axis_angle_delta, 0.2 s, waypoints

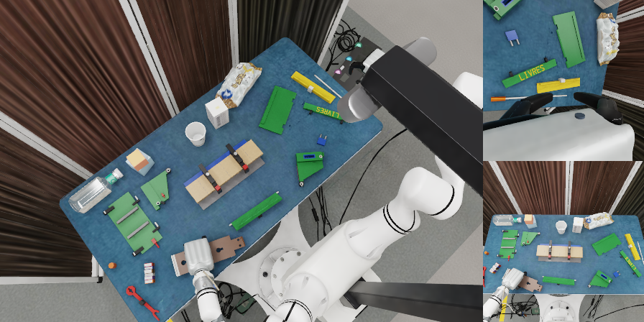R 377 -464 278, 44 28 -86, 86 16 49, 27, tips -10 75 129, -8 125 135, -15 88 81, -33 87 76, -52 92 73. L 271 246 29, -5 -13 -99, 94 -35 0, 71, tips -7 55 139, -7 143 147, 6 89 89, 23 90 84, 42 97 82. Camera 139 207 1201, 26 -21 -94, -64 -77 0

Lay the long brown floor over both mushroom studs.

right rotation: 0.32 -0.08 0.94 0.1; gripper: 3.2; thumb: 0.0 0.0 0.0; index: 0.0 -0.1 0.0
left position: -0.4 0.3 0.4; rotation: -0.96 -0.16 0.22 0.2; gripper: 2.4; thumb: 0.0 0.0 0.0; index: 0.0 0.0 0.0; middle: 0.0 0.0 0.0
